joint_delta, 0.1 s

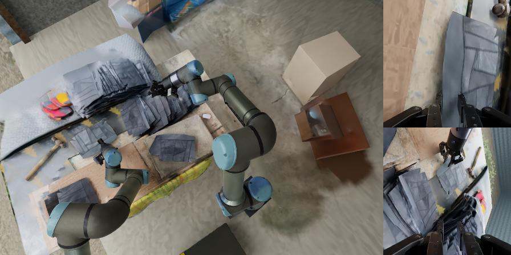R joints 73 -73 97 -134 -44 28, 708 -258 282, 44 63 -64, 36 53 77, 21. L joints 50 -43 96 -177 -60 55, 749 106 11, 69 8 -72, 72 5 69, 25. Camera 18 6 1372, 34 -26 -91, -61 -79 0

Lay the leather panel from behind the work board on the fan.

R500500500500500500501 L502502495503499502499
